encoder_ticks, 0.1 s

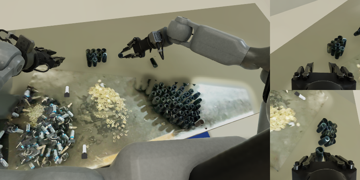R joints 25 56 -74 79 30 -4 -43, 585 37 83, 16 59 -79, 85 33 42, 22. L joints -35 -8 81 -104 -72 27 14, 530 310 136, 60 -41 -69, -58 -81 -3, 44. Camera 2 202 869, 44 -23 -87, -11 -97 20
2336,2682,1201,2943,2384,2007,1558,22,1651,1960,2969,866,1231,2358,2206,44

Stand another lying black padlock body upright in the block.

2244,2618,1268,3022,2535,1909,1705,0,1651,1960,2969,866,1231,2358,2206,44
